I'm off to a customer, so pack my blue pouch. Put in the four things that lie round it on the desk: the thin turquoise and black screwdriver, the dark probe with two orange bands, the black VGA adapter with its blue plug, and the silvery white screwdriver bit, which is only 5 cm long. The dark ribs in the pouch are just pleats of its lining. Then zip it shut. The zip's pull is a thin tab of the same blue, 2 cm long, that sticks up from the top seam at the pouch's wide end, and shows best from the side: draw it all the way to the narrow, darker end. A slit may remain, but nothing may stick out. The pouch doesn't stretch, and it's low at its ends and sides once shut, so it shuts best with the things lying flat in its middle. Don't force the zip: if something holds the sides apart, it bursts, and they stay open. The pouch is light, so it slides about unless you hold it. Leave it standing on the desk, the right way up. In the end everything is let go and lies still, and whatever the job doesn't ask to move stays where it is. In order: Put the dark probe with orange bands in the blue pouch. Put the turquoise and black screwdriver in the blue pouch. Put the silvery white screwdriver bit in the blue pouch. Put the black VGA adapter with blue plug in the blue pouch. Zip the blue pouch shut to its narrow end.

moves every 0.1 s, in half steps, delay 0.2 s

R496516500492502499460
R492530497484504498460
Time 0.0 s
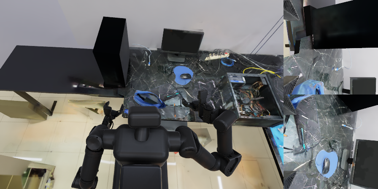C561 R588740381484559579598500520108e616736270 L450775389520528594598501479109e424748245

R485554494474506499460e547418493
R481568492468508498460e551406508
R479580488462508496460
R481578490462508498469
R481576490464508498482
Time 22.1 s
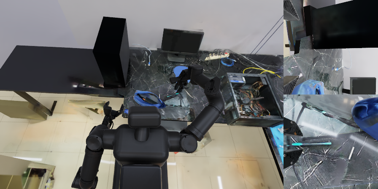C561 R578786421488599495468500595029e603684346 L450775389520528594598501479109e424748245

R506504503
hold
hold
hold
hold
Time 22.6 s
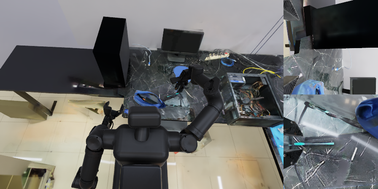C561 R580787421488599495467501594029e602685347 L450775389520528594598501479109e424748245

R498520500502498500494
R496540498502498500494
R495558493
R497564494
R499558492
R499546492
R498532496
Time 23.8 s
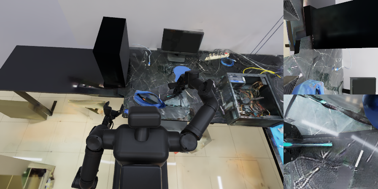C561 R578803420488599496466500594012e599693350 L450775389520528594598501479109e424748245

R500500500500500500492
R500500500500500500492
R500476500
R500450500
R484420496502510500492
R469406491502518500492
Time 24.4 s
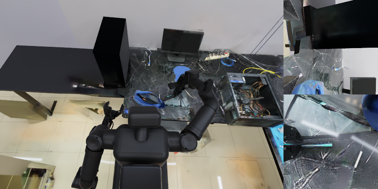C561 R578801420488599495466500594009e600691349 L450775389520528594598501479109e424748245

R451400485502520500492
R448402482502524500492
R450418480500520500492
R455430485502518500492
R451442485502518502492
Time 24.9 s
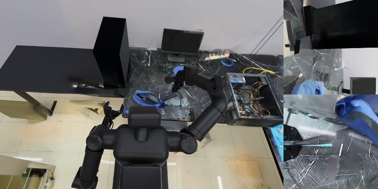C561 R569780416488599497484501599009e603676344 L450775389520528594598501479109e424748245

R445446484502516502492
R440456481502516500492
R436462479502518500492
R432472474502518500492
R432478476502516500492
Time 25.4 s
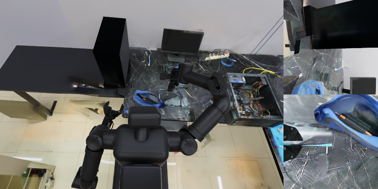C561 R557768411488599500502500600009e601667342 L450775389520528594598501479109e424748245

R428486474500514500492
R430492474500516500492
R429500472500514500492
R431502472500514500492
R431502470500514502492
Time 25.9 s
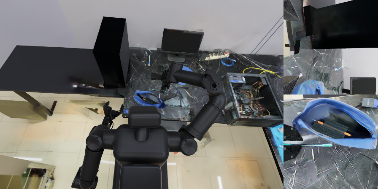C561 R540765405488599503519500598009e594663346 L450775389520528594598501479109e424748245

R436500475500514502492
R459500485500510500492
R465500490500506500492
R467500490500508500492
R469498489500508500492e485510512
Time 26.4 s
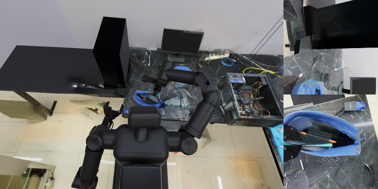C561 R526765398488599504531500595009e586664351 L450775389520528594598501479109e424748245

R475498491500506500492e489510509
R477500491500504502492
R483500494
R486500496500504502492
R490500499
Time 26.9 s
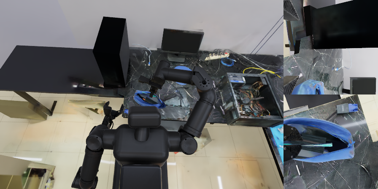C561 R520765396489599505536500593009e582666353 L450775389520528594598501479109e424748245

R492500499
R488498499500502500492
R486498496
R488498497500502500492
R492498499
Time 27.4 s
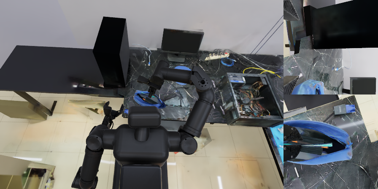C561 R518765395489599505538500593009e581666354 L450775389520528594598501479109e424748245

hold
hold
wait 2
R498520502500502500492
R498540504
R500558498
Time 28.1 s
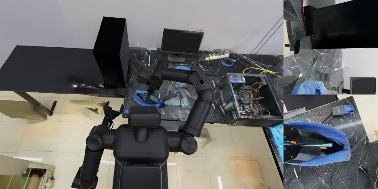C561 R516766395489599505539500592009e580666354 L450775389520528594598501479109e424748245

R502564498
R502566496498504500492
R502564496498506500492
R502558496498510500492
R502554496498514500492
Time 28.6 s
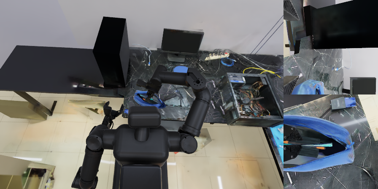C561 R516779396489599506541499591009e579673357 L450775389520528594598501479109e424748245

R502542498498512500492
R502532496498508500492
R500516498500504500514
R502506498500502500508
R500502500500500500505
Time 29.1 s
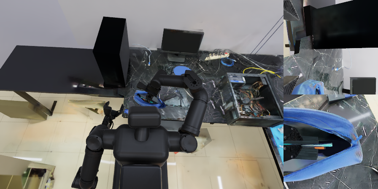C561 R516789395489599506549500587009e578680359 L450775389520528594598501479109e424748245

hold
R502478498500492500500
R502454498500484500500
R500416504502486500500
R497394506502490500500
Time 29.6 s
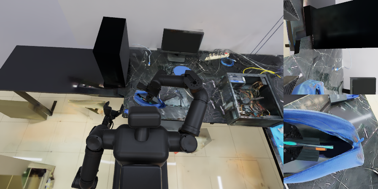C561 R516788395489599505546501589016e578678358 L450775389520528594598501479109e424748245

R501398512502496502512
R508414515502502500512
R524450523502518498509
R531474530502530500500
R545492533498536500500
